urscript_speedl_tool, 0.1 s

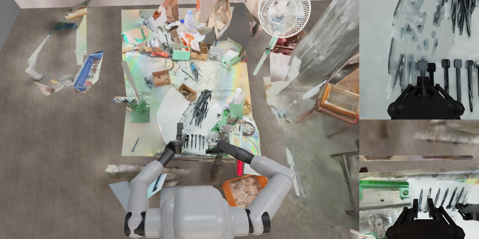R 188 1309 344, -22 97 13, -97 -22 -5, 18. L 21 1387 479, 21 84 51, 98 -19 -8, 5. Camera 1408, -1 91 42, 100 1 0

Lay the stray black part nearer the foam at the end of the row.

speedl(in_tool([0.000, 0.000, 0.000, 0.00, 0.00, 0.00]), a=5) # right
rq_move(189) # right
speedl(in_tool([-0.003, -0.003, 0.004, 0.00, 0.00, 0.00]), a=5) # left
rq_move(250) # left
